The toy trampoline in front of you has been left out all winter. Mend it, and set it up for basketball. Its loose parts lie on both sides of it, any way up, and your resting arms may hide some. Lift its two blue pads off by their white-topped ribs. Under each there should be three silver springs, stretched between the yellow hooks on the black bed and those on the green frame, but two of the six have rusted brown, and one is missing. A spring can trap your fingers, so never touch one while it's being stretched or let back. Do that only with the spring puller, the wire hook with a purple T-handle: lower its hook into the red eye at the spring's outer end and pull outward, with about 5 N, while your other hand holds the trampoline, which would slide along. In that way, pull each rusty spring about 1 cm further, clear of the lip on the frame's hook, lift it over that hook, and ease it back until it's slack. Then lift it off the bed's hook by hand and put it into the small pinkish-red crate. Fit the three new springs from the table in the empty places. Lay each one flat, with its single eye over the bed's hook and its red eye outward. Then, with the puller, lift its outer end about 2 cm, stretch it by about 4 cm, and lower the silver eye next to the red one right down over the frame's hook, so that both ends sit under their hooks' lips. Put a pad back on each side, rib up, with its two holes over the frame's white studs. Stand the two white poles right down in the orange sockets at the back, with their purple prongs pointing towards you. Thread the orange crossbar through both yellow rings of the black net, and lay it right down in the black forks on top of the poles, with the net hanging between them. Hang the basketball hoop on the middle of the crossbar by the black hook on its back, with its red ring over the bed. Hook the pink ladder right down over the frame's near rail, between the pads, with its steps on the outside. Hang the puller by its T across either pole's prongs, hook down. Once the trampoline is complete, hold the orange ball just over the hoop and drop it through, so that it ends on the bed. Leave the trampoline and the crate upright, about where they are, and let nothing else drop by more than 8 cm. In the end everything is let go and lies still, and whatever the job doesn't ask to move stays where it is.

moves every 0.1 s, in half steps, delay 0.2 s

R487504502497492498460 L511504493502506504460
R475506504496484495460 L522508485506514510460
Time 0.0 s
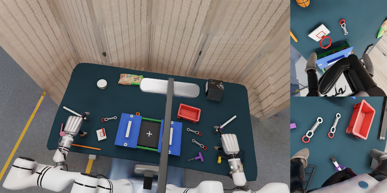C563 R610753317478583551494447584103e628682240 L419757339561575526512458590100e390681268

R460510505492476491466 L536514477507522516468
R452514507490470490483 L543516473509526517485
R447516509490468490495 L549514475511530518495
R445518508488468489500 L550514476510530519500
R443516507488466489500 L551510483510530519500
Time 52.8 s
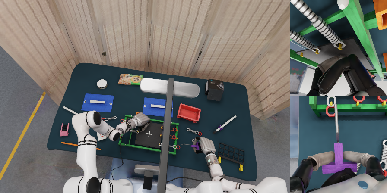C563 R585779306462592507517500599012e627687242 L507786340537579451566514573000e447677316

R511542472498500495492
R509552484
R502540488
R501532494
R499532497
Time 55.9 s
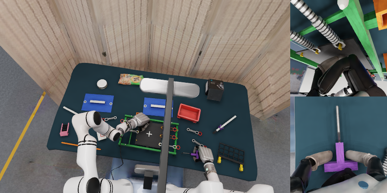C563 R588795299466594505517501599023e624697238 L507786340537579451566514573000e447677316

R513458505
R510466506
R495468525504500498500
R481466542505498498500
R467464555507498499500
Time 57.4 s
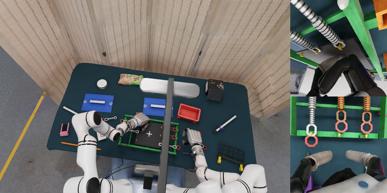C563 R564777325468594512514492599023e618704260 L507786340537579451566515573000e447677316

R442492545504502500500
R447494541506502501500
R455496534
R465496529
R473496524503500499500
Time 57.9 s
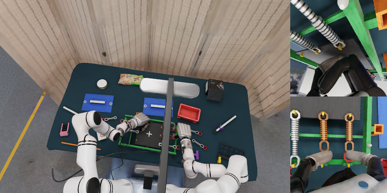C563 R551777334468593515514489598023e609712269 L507786340537579451566515573000e447677316

R478496519
R489496512
R491496511503502499500
R491500511
R489498512
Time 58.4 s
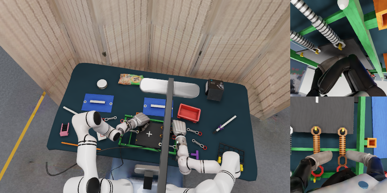C563 R547777338468593516515488598023e604715273 L507786340537579451566515573000e447677316

R490498513
R490498513503502499500
R489498512
R493496508
R500496504
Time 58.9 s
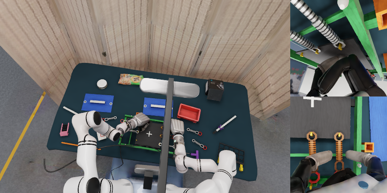C563 R544777340468593518515487598023e601716274 L507786340537579451566515573000e447677316

R502498504
R501498503
R501496503
R501496503
hold
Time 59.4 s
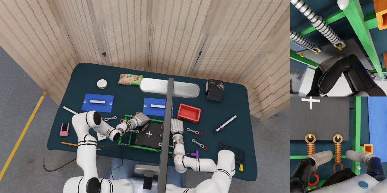C563 R544777340468593518515487598023e600717275 L507786340537579451566515573000e447677316

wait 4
R500508500
R499518502501498498500 L500500500
R496530500
R494536499
R494534499
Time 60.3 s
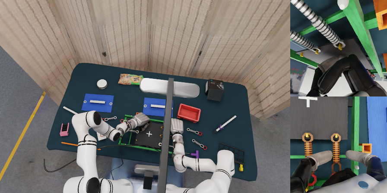C563 R544781341469593519515485598023e599718274 L507786340537579451566515573000e447677316

R494530499
R497520498
R497514498
R498508499499498502491
R498506496499498502491
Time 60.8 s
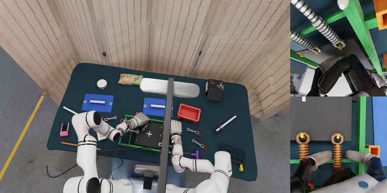C563 R543785341469593519515485598023e598720274 L507786340537579451566515573000e447677316

R498506495
R499504497
hold
hold
R499502497500500500483
R501502498500500500483
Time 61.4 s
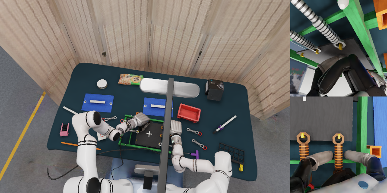C563 R543786341468593518514486598016e598720273 L507786340537579451566515573000e447677316

R500500500500500500492
R500500500500500500492
R500500500500500500492
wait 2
R497500501
R495500502
R495496502
R497490501
R497486501
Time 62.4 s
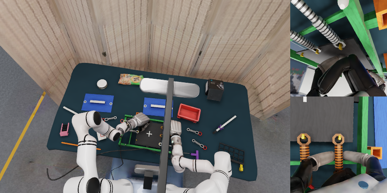C563 R542786341468593518514486598013e598720274 L507786340537579451566515573000e447677316

R502484504
R503484502
R502484504
R502484504e502488513
R502488504
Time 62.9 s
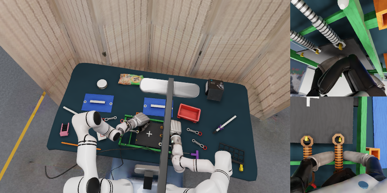C563 R542783341468593518514486598013e598719274 L507786340537579451566515573000e447677316

R502496501
hold
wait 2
R508482509502500501492 L500500500
R515464518505500503492
R532462537509500508492
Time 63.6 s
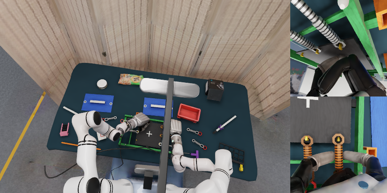C563 R543780342467593519514485598013e601716275 L507786340537579451566515573000e447677316

R542468547509500512492
R543478542508502507492
R543488542505502507492
R545498546503500511492
R558498551503502506492
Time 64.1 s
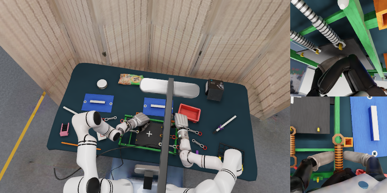C563 R552775352459588524517481597013e607709274 L507786340537579451566515573000e447677316

R554504547499502506492
R555508545494504506492
R560510543492504507492
R557510541489506507492
R560512541485506506492
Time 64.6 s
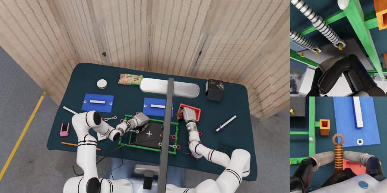C563 R567777364454586523522486597013e611703275 L507786340537579451566515573000e447677316

R551510536485506506492
R543514529487506502492
R531520522489504503492
R522520515492502502492
R510522506
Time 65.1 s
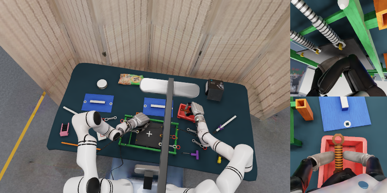C563 R578781371453587516527497596013e611698278 L507786340537579451566515573000e447677316

R497524501
R497522498
R500516500
R499512502
R497510501
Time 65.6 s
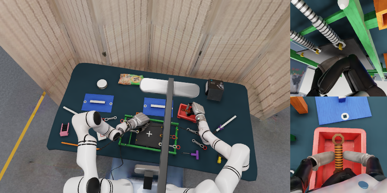C563 R580786372453587515528499596013e609701279 L507786340537579451566515573000e447677316

R497510501
R498514499
R498514499
R498508499e495500504
Re499494506
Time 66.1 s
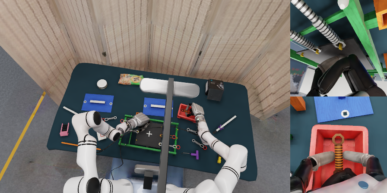C563 R580789372453587515528499596013e608703278 L507786340537579451566515573000e447677316

hold
R503496502
R503498502
hold
hold
